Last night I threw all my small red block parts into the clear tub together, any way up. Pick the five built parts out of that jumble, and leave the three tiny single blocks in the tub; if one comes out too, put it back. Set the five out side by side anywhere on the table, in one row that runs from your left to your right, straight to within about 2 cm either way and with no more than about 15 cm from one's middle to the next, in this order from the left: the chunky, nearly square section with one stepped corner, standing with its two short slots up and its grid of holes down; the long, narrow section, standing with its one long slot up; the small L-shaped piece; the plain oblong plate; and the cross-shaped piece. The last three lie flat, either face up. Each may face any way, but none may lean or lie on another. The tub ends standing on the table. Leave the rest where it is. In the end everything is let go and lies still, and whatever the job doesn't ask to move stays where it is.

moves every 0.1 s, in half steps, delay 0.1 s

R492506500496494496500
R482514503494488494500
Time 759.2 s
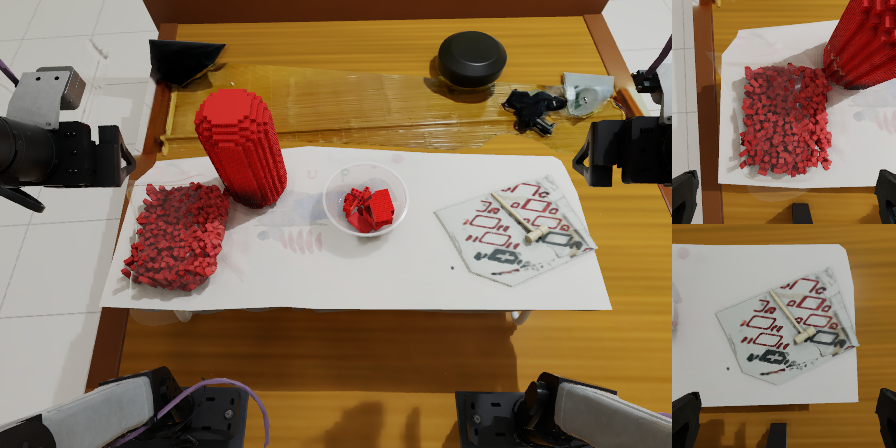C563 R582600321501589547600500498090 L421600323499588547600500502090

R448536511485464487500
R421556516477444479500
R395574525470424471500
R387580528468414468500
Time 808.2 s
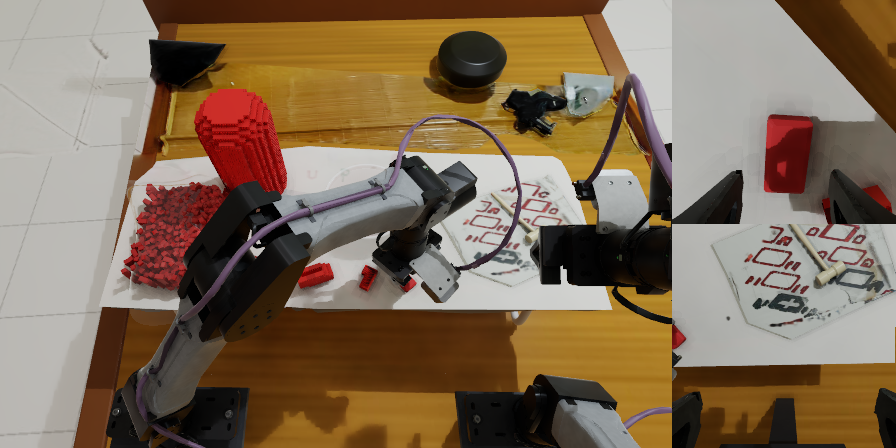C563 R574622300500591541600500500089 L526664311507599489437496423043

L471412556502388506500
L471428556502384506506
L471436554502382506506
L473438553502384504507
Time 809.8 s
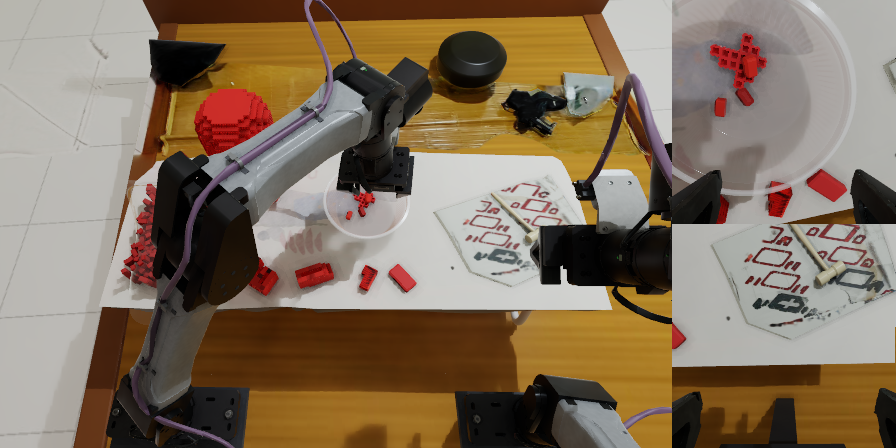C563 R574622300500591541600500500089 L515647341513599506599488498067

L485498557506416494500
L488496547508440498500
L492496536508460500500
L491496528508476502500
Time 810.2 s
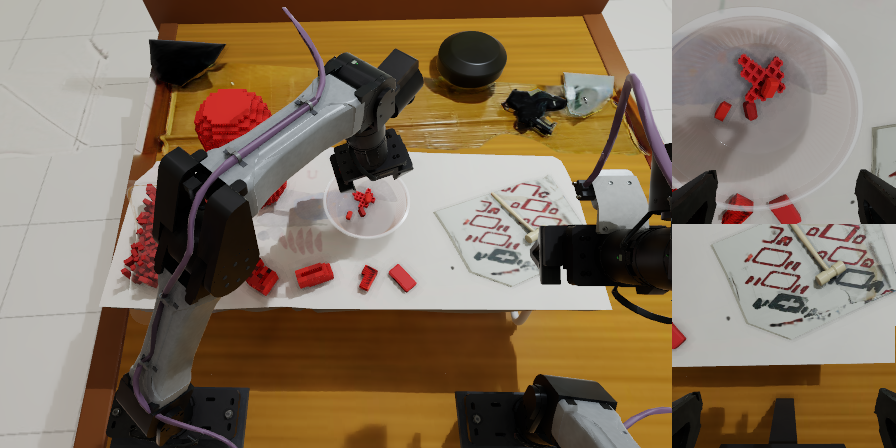C563 R574622300500591541600500500089 L514647346513599510594484530070

L491498524508484502500
L491498524508490504500
L491498524508492504500
L491498522508494504500
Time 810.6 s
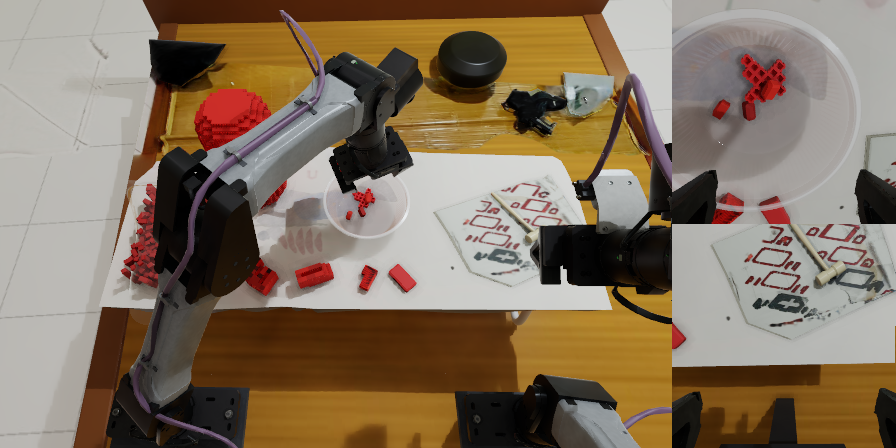C563 R574622300500591541600500500089 L513647346513599510593484534070

L493498518508496504500
L495498512506498504500
L498498506
hold
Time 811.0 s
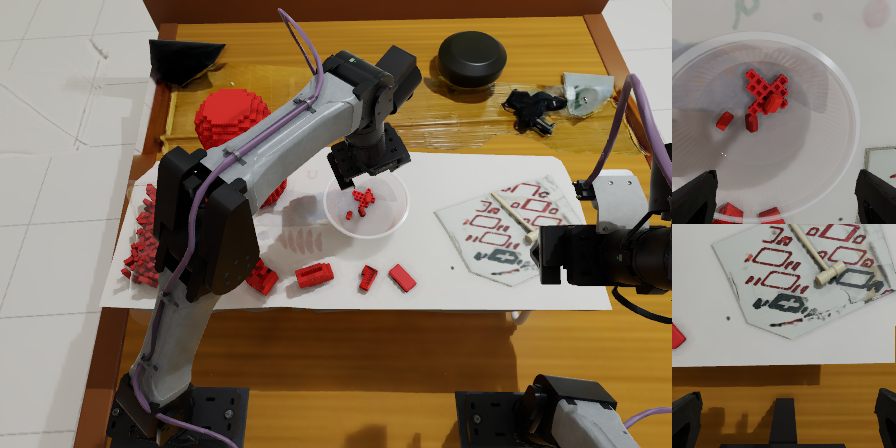C563 R574622300500591541600500500089 L512647349511598514592485535070

hold
hold
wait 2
L498512498500516506494
L496522498499530514494
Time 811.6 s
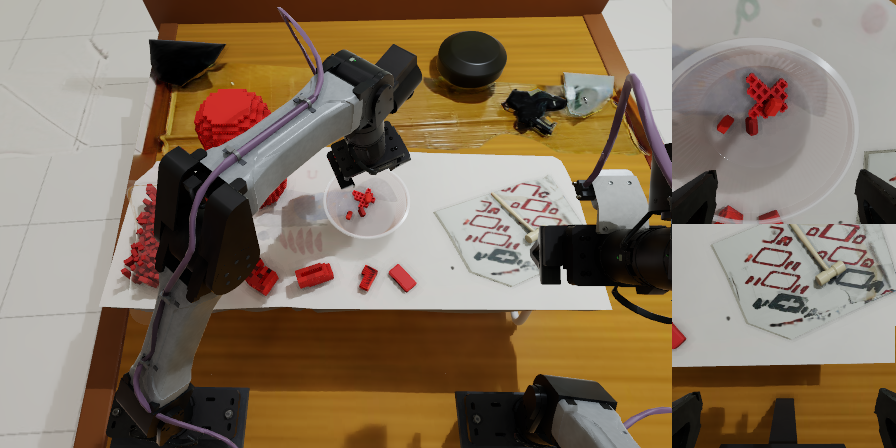C563 R574622301500591541600500500089 L512647349511598514592485535069

L496552504501556524488
L496578508502576534488
L496596508502568530488
L505596512503554520488
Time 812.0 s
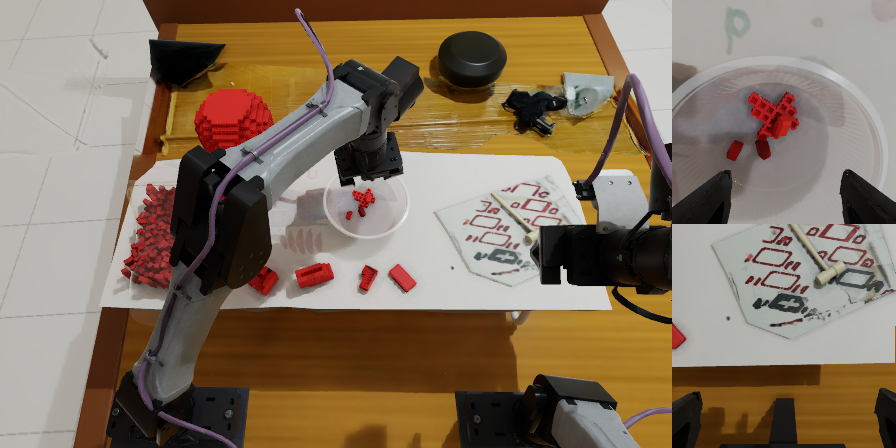C563 R574622301500591541600500500089 L511658351502599512599497510051

L509576510502534508488
L506560506502520504488
L504542504502512502490
L502532498500508502494
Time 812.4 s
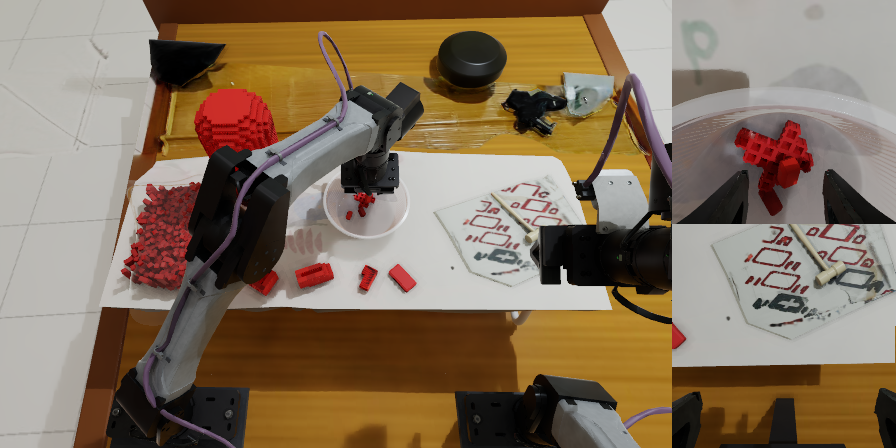C563 R574622301500591541600500500089 L512668352500599513600500498033

L500520496
L500516494
L498514492498504502494
L495514490498504502494
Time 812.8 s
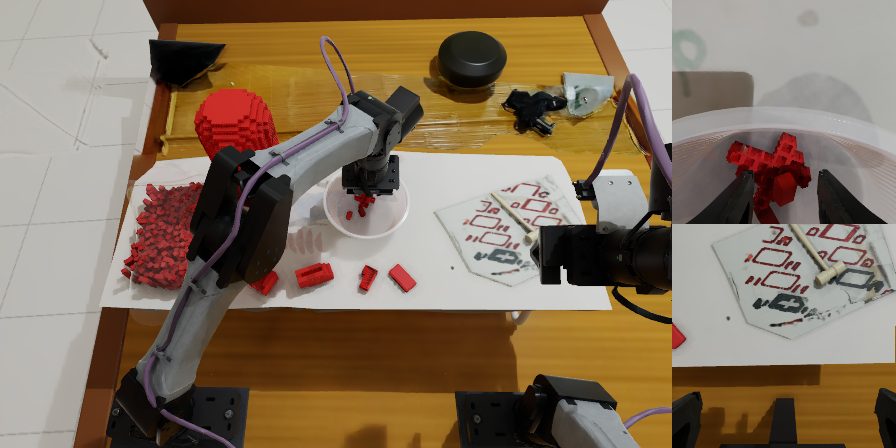C563 R574622301500591541600500500089 L512669353501599514600500497029

L495514490496504504488
L495510490496504502488
L498504494498502502488
L500502494498502502491
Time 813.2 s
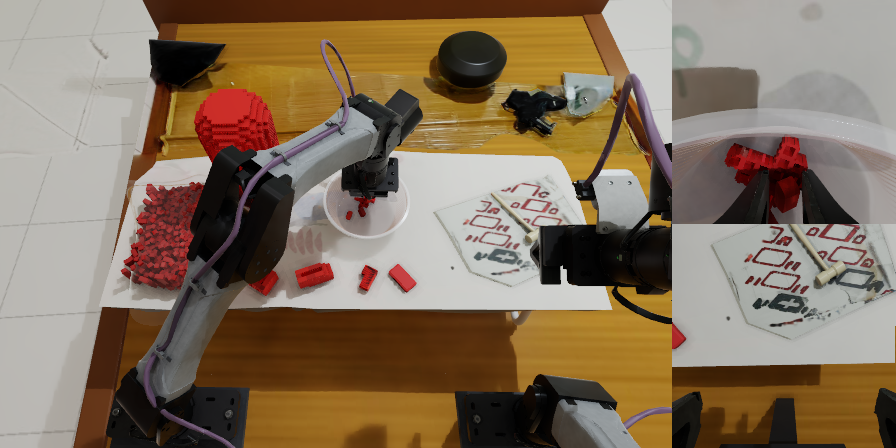C563 R574622301500591541600500500089 L512670353500599513600500496013

L500502494498502502493
L498502494498500502494
L500502494498500502495
L500502494498500500495
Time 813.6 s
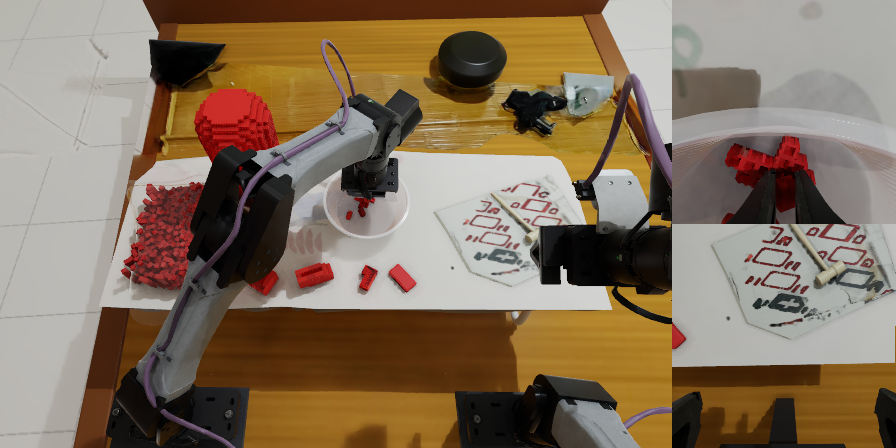C563 R574622301500591541600500500089 L512670353500599513600501495009

L498496494498500500504
L498490492
L500462494498500498500
L504436496500500494500
